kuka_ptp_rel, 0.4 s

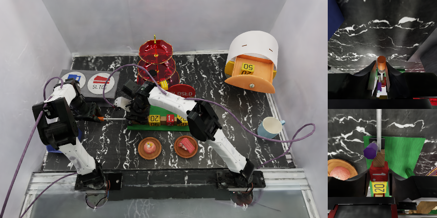R joints 56 139 126 -60 -11 -31, 284 126 51, 2 35 -94, 100 -4 0, 42. L joints 18 103 68 -58 6 -71, 294 342 41, -1 -11 -99, 100 -3 -1, 20. Camera -189 3 940, 51 1 -86, -1 -100 -2

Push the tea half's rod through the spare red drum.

R: GRIP(30.5)
L: PTP_REL {A1 -0.07, A2 -0.47, A3 0.56, A4 -1.03, A5 -0.03, A6 -0.05}
L: GRIP(10.8)
